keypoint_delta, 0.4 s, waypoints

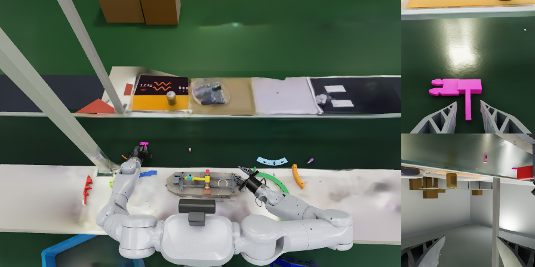R 161 1157 494, -68 14 72, -73 -1 -69, 45. L -387 1310 717, 9 49 86, 99 0 -10, 21. Camera 1317, -2 85 53, 100 2 0

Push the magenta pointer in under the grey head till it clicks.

R500500500503500503497500497 L501503507479499501522499497
